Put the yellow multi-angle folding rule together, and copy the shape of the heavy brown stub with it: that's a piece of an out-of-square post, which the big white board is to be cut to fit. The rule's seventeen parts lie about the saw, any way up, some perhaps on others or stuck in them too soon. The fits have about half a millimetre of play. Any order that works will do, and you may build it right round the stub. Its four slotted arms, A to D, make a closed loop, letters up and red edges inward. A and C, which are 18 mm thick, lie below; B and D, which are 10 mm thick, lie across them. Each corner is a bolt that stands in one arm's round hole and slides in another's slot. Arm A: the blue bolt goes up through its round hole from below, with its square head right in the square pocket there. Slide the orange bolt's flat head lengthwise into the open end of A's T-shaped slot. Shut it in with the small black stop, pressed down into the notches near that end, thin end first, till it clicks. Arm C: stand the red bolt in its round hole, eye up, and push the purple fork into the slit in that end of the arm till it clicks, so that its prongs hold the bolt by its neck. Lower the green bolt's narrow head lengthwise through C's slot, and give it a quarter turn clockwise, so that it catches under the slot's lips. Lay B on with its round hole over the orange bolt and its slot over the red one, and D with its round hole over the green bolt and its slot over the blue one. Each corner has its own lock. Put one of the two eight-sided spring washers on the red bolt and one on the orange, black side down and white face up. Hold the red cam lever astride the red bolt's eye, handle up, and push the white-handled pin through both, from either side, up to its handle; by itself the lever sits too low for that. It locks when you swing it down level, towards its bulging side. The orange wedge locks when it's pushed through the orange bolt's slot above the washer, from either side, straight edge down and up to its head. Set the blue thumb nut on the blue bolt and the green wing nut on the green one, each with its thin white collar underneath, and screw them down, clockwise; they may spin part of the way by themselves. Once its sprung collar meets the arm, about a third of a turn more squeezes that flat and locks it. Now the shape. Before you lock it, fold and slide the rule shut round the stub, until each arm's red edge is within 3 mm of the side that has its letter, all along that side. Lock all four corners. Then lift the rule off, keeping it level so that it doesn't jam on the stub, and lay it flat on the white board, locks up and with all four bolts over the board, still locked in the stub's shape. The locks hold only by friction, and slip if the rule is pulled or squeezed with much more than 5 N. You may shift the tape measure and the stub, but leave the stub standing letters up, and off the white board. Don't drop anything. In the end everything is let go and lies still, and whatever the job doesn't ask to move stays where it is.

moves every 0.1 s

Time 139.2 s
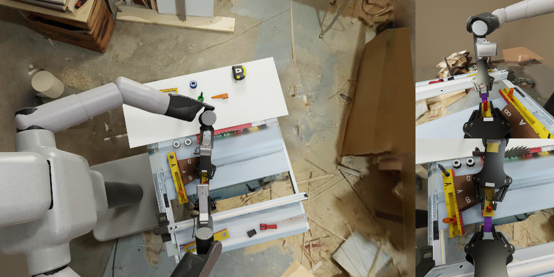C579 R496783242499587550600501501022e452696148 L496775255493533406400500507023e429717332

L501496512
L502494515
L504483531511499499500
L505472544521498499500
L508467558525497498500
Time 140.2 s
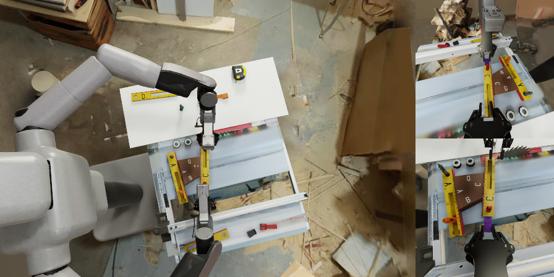C579 R496783242499587550600501501022e452696148 L500772289499582442400500501023e425692347

L498512497
L499506499
hold
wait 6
L500506499500501500494
L500511497500501500494
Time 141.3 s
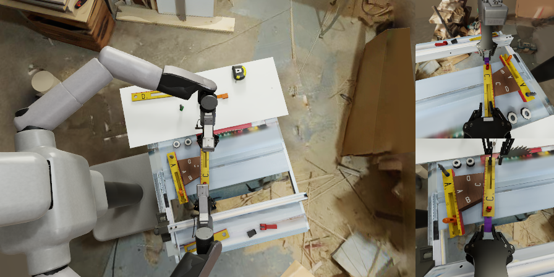C579 R496783242499587550600501501022e452696148 L500775289499582442400499501021e426693346

L499513496
L499512496
L500510497
L499508498
L499507498
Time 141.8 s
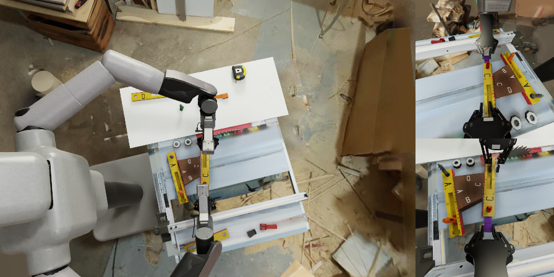C579 R496783242499587550600501501022e452696148 L500781287499582443400499501018e427696344

L500507498
L500507497
L500506498
L499503499e502496498
Le502495499
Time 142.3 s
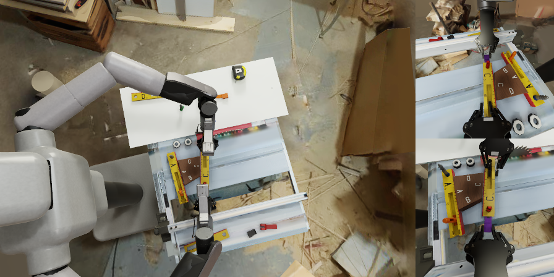C579 R496783242499587550600501501022e452696148 L500784286499582442400499501018e428697343

hold
hold
hold
hold
L500500499500500499483
L500500500500500499483
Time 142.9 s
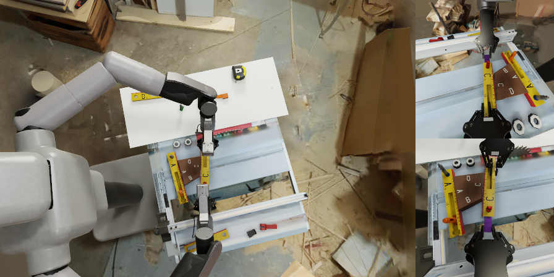C579 R496783242499587550600500501022e452696148 L500783286499582443400500501011e428696343

L500500501500500500491
L500500501500500501490
L500500501500500500490
hold
hold
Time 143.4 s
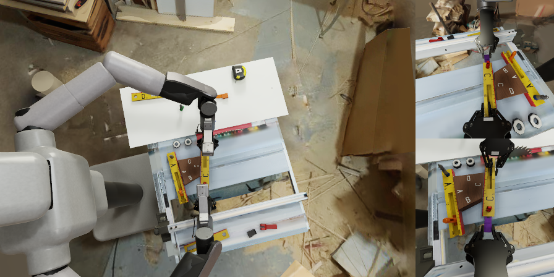C579 R496783242499587550600500501022e452696148 L500783286499582442400500501011e428696343

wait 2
R500500504501500500490
R500500507
R500500510502501499490
R499499510
R499499510
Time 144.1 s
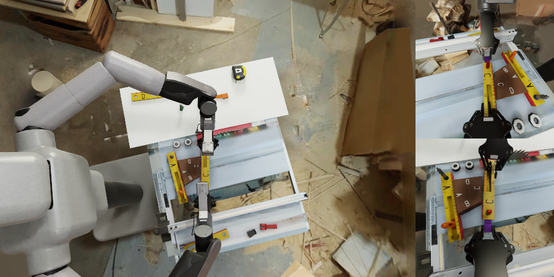C579 R496783245501586551600499499022e453697149 L500783286499582443400500501011e428696343

R499499511501500500490
R499498509 L499500498
R499498506502499500490 L499500496
R498497506 L499499494499501501490
R498496506 L499499493
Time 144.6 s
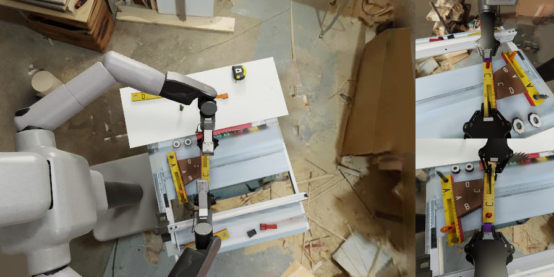C579 R496783247501585552600500499022e454697150 L500783287499582443400500501011e428696343

R498496507 L498499492
R497495508 L498499490498502500490e503495496
R497495508 L498499490e503496496
R498496508 L498499492
R499497506 L499499496
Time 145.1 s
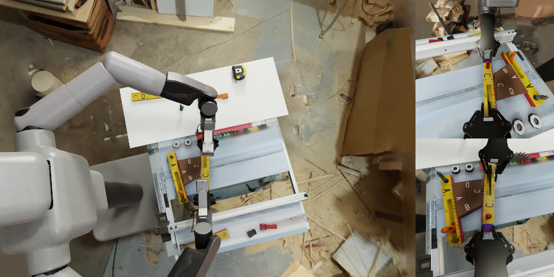C579 R496783247501586552600500499022e454697150 L500783286499582442400500502011e429695342

R499498504 L499500498500500500490
R500499501 L499500500
R500499500501500500490 L499500501
hold
hold
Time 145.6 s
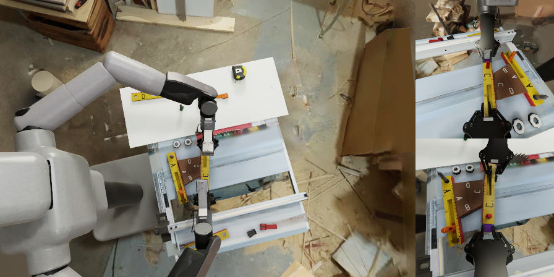C579 R496783247500585553600500500022e454697150 L500783286499582442400500502011e428695342

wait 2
R499499501 L498501501
R497499501 L496501501
R495500502 L494501501
R495500502 L494500501
R497500504 L496500504
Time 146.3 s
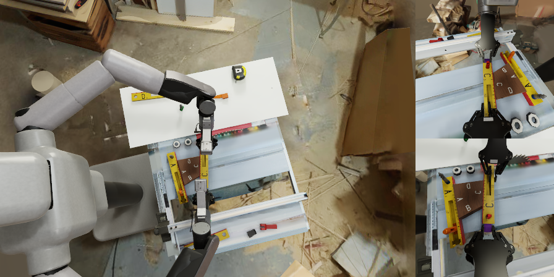C579 R495783248501585553600499499022e453697150 L499783287499581442400500501011e427695344

R499500506 L498501506
R499501505 L499501505
R499501505 L499502505
R499501506 L499502506
R499501505 L499501505
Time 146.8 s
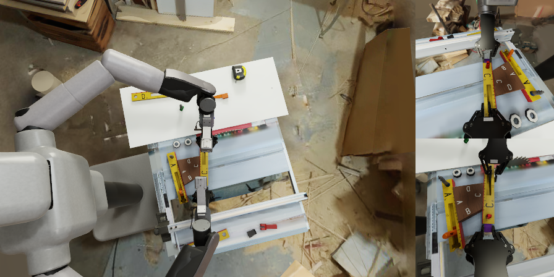C579 R495783250501585553600499499022e454698151 L499783289499581442400500502011e427695344

R500500505 L499501505
R500500506 L499501506
R499500505 L499501505
R499501503 L499501502
Le501495499
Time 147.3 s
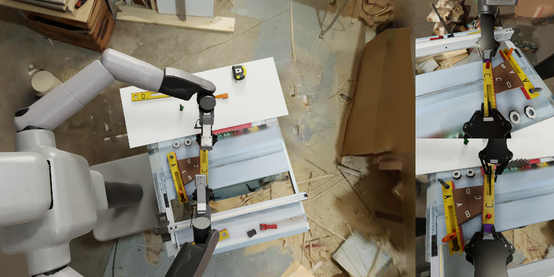C579 R495783252501585553600499499022e455698153 L499783291499581442400500502011e427695344

Le501495499
hold
hold
hold
R500500500499500500514 L499501500501500500514
R500500500499500500513 L499501500501500500507
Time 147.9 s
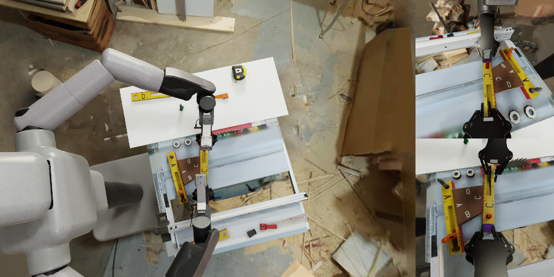C579 R495783253501585553600500499027e455698153 L498783291499582442400500502015e427694344

R500500500500500500511
hold
hold
hold
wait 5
R500497499 L501496500
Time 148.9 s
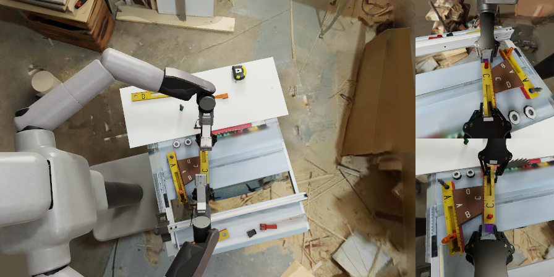C579 R495783253501585553600500499033e455698152 L498783291499582443400500502018e427693344

R500493498 L501493500
R500488496 L500490499
R501485496 L500488499
R501474486507496498500 L500487499
R500465477513493497500 L500487499
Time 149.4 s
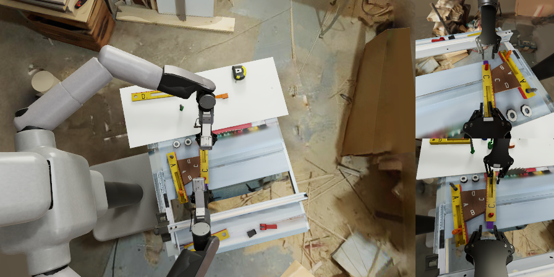C579 R493776251499583556600499503033e453695149 L498779291499582443400500502018e426691345

R502465463514494497500 L493472511507499500500
R500467460513494497500 L486456523515499500500
R501473461515493496500 L481453536516500499500
R501476465518491496500e473506478 L474461544514500500500
R502490477510496498500e484507488 L470472552514499500500
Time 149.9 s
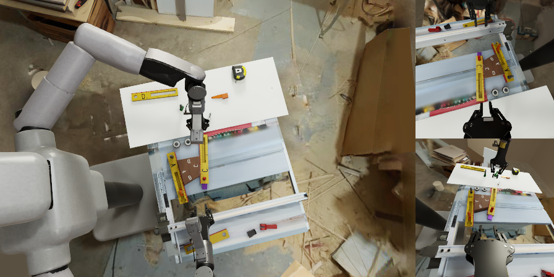C579 R493759232493562578598489518033e437694133 L489762308499593464400499500018e415674354

R502501490 L470477552513499500500
R498501500 L467485553514499500500
L467490555514499500500
L470509548517499501500
L474525543521498501500
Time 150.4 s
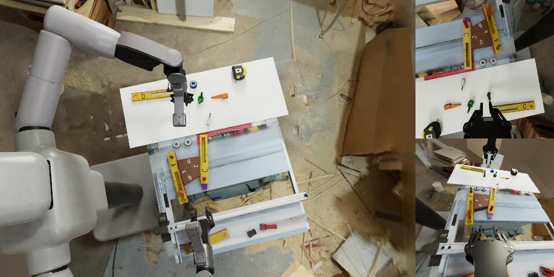C579 R492759231493562578598489517033e436695132 L475760336500600494400500497018e400667361

L482527520512500501500e495510506
L492521503e499516505
L498512497
L499505498
hold
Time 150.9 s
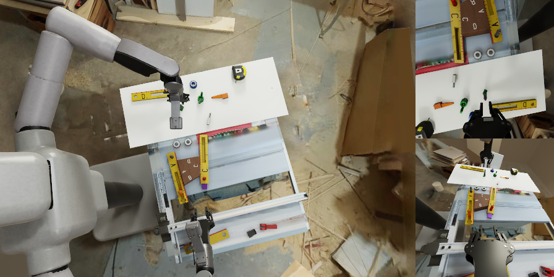C579 R492759231493562578598489517033e436695132 L471767339500600500400500497018e399671362

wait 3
L501507500500501501505
L501514501500502501506
L500518500
L498517500
L498512500e501510502
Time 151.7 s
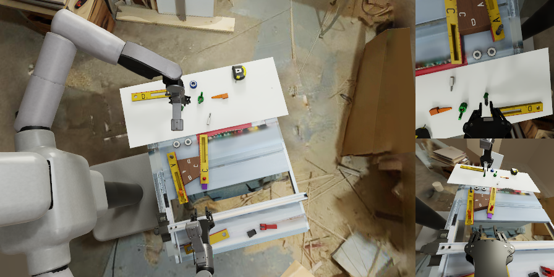C579 R492759231494562578598489517033e436695132 L472773339499600500400499499023e401673362

L498510501e500510502
L499510500
L499510500
L500508500
L500505500
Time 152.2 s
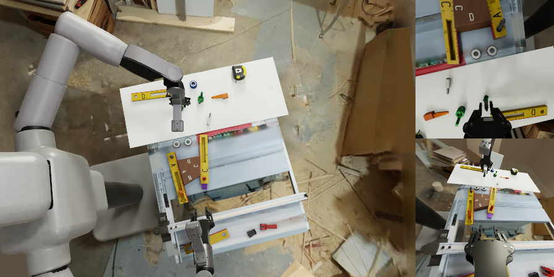C579 R492759231494562578598489517033e436695132 L472777339499600500400499499023e402676362

L499505500
L500506500
L499507500
L499504500
L499502500
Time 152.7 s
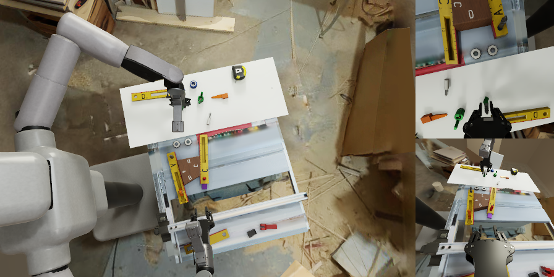C579 R492759231494562578598489517033e436695132 L472779339499600500400499499023e403677362

hold
hold
L500501501500500500477
L500501501500500500477
L499500500500500500488
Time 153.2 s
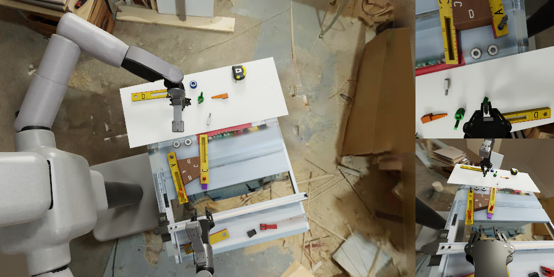C579 R492759231494562578598489517033e436695132 L472779339499600500400499499013e403677362

L499500500500500500488
L499500500500500500488
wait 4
L500497500
L500493500
L500490500
L500490500
L508475486500495500490
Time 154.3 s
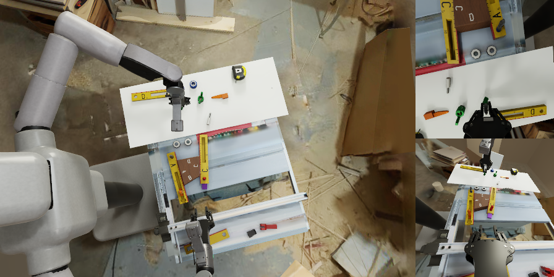C579 R492759231494562578598489517033e436695132 L471775338498600500400498497013e403675362

L515459472500489500490
L526460454500490498490
L529472447500491498490
L530484443500492499490
L531491442500492499490
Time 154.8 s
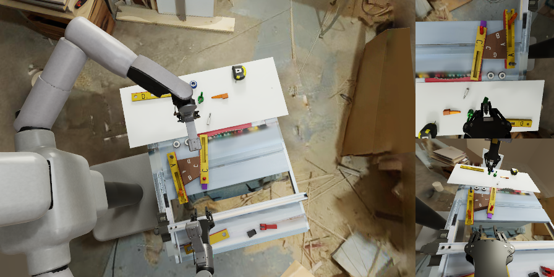C579 R492759231494562578598489517033e436695132 L483761315500600500403500477013e415671352

L530500441500492499490
L529506441499492500490
L524522449499490500490
L521536458499487500490
L508533476499492501490
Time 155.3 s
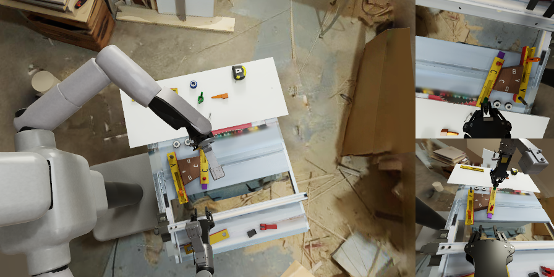C579 R492759231494562578598489517033e436695132 L495770292501600500409501460013e431679337

L501522489
L500509498e502501497
L500503498e502496497
L502499500
L502499499
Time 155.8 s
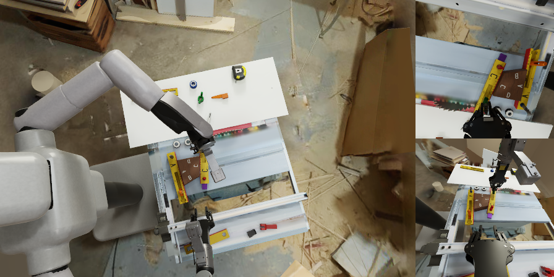C579 R492759231494562578598489517033e436695132 L495774290500600500409500458013e433681336

hold
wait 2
L501502498
L501505497
L500505498
L499502498
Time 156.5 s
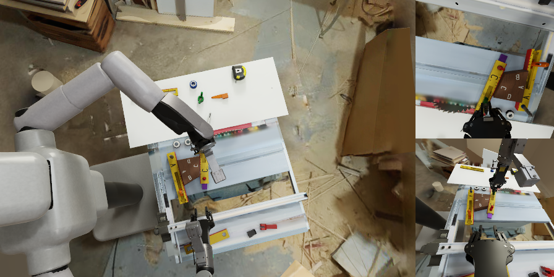C579 R492759231494562578598489517033e436695132 L495775290500600500409500459013e433682335

hold
hold
L500502499
L500504499
L500506499
L500506499
